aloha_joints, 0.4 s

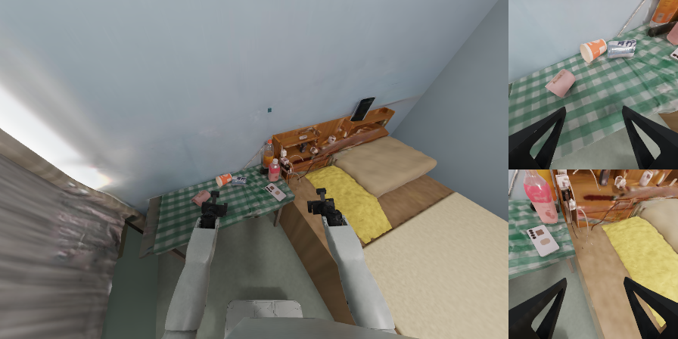R joints 6 -10 0 98 1 -40 1, 596 -299 185, 78 -8 -62, 2 -99 16, 89. L joints -7 8 0 -97 -1 40 -1, 586 288 168, 77 10 -63, 0 -99 -15, 89. Torso joints -205. Base. Camera 158 60 915, 69 1 -72, 1 -100 0
[-0.121, 0.135, 0.003, -1.692, -0.014, 0.689, -0.014, 0.99, 0.101, -0.167, -0.007, 1.703, 0.011, -0.705, 0.018, 0.99, -0.205, 0.000, 0.000, 0.000]

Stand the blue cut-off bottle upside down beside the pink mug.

[-0.121, 0.135, 0.003, -1.692, -0.014, 0.689, -0.014, 0.99, 0.101, -0.167, -0.007, 1.703, 0.011, -0.705, 0.018, 0.99, -0.205, 0.020, 0.001, -0.041]
